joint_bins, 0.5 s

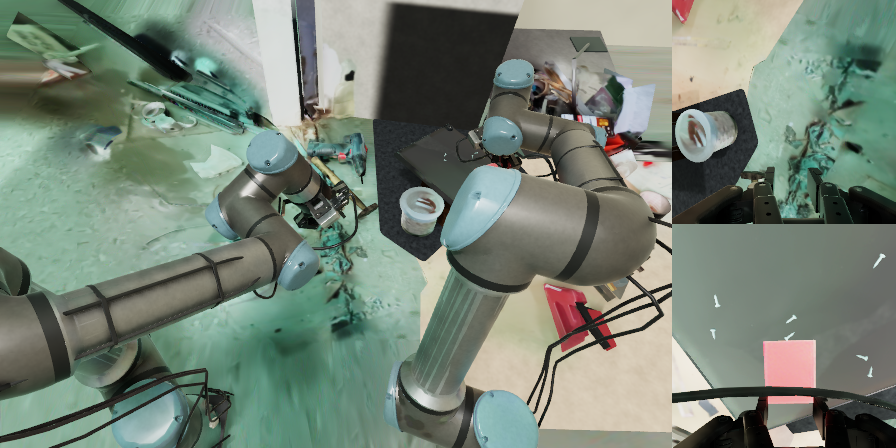R joints 72 -70 91 -121 -103 55, 640 -443 172, 7 -27 -96, 96 27 0, 46. L joints 42 -96 122 -141 -94 -81, 427 0 210, 23 -36 -91, -48 77 -42, 34. Camera -117 1 966, 57 -1 -82, 2 -100 2

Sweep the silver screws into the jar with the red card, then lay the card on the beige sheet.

139 123 135 126 121 138 16 128 128 128 128 128 128 101
